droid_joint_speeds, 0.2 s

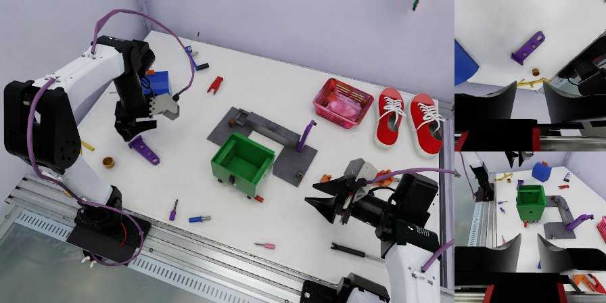R joints -5 46 27 -24 -75 -43, 185 -161 163, 26 95 -19, 96 -26 1, 38. L joints 4 88 70 -77 2 68, 226 345 119, -8 -5 -100, -90 -42 9, 61. Camera -153 -67 800, 50 17 -85, 33 -94 1

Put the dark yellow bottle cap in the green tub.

[0.00, 0.00, 0.00, 0.00, 0.00, 0.00, 0.58, 0.71, -0.28, -0.39, 0.18, 0.18, 0.37, 0.31]
